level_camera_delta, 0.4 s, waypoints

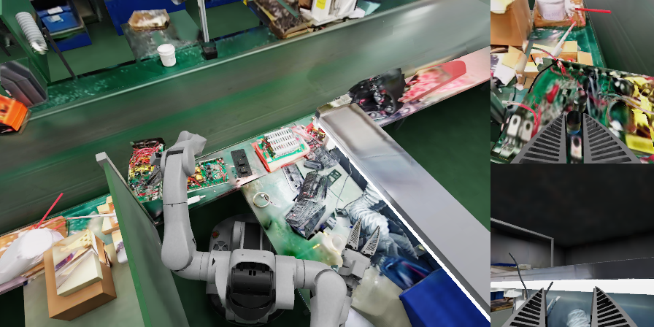R 482 992 386, 44 -30 84, 89 0 -46, 59. L -466 1203 696, -66 71 -25, -40 -5 92, 19. Camera 1346, 1 83 56, 100 -1 0

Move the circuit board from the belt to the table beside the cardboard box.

R500500500500500500501 L493520453504474499481
